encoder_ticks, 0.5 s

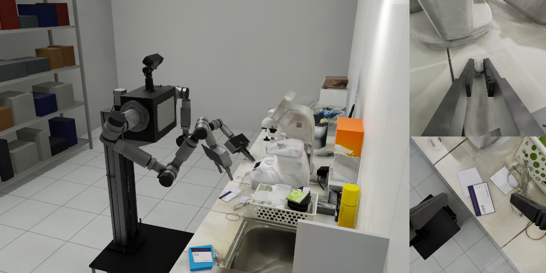R joints 150 -99 -84 -87 11 129 -38, 552 -175 122, 27 32 -91, 76 -66 -1, 83. L joints -87 -87 117 -127 5 69 -8, 599 263 20, 76 -28 -58, -35 -94 0, 13. Torso joints 631. Base. Head 0 33. Camera 940 -1675 877, -29 89 -34, 95 31 0
3756,927,1093,1062,2173,3515,1619,83,1053,1063,3382,606,2103,2832,1961,13,631,0,0,2048,2048,2424

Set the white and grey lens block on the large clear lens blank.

3756,927,1092,1062,2173,3515,1619,84,958,996,3481,551,2184,3012,1915,7,631,0,0,2048,2048,2423
